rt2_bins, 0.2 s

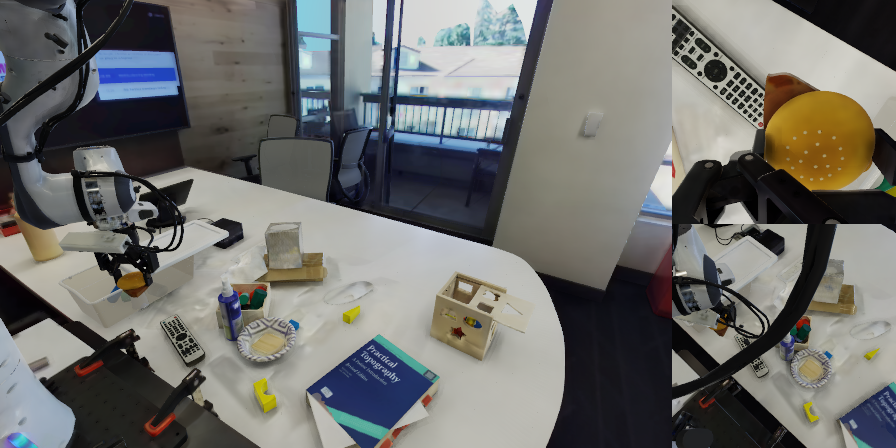R 332 268 173, -2 0 -100, -43 90 1, 75. Camera -12 -520 669, 78 44 -43, 49 -87 0

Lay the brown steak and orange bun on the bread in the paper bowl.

0 128 106 131 127 129 136 152
